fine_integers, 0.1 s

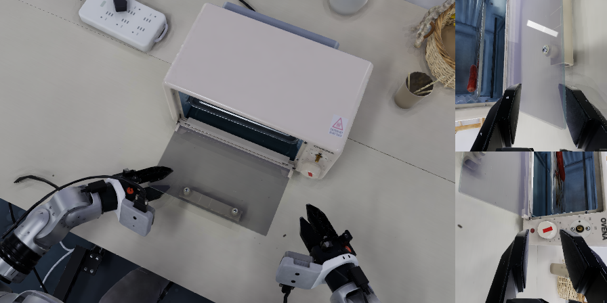R 304 -107 117, 62 69 -38, 49 5 87, 31. L 268 145 44, 71 -53 -46, -55 -3 -83, 38. Camera 130 -51 822, 29 14 -95, 45 -89 0
30376,-10719,11668,12433,21024,16076,3125,26827,14483,4380,-14784,19651,-14421,3838

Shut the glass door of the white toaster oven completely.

30219,-13285,12331,12622,20711,16079,3150,27008,14180,7587,-14662,19584,-14495,3028
